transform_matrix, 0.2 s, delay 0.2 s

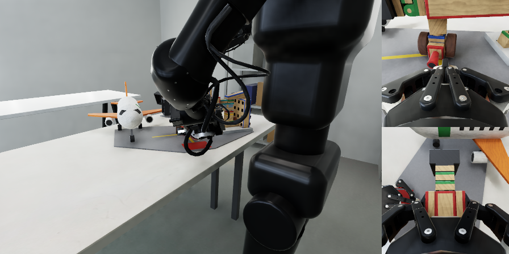R 438 -45 138, 27 43 -86, 85 -53 0, 64. L 376 -19 29, 70 -59 -40, -64 -77 1, 0. Camera -131 587 296, 62 -73 -29, -77 -64 0
right matrix: 0.459 0.846 0.272 0.438 0.728 -0.534 0.431 -0.045 0.509 0.000 -0.861 0.138; gripper: 0.064
left matrix: 0.313 -0.639 0.702 0.376 -0.251 -0.769 -0.588 -0.019 0.916 0.008 -0.401 0.029; gripper: 0.000

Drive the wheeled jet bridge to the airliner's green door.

right matrix: 0.459 0.846 0.271 0.438 0.728 -0.533 0.431 -0.045 0.509 0.000 -0.860 0.138; gripper: 0.061
left matrix: 0.411 -0.633 0.656 0.391 -0.334 -0.774 -0.538 0.000 0.848 0.002 -0.530 0.030
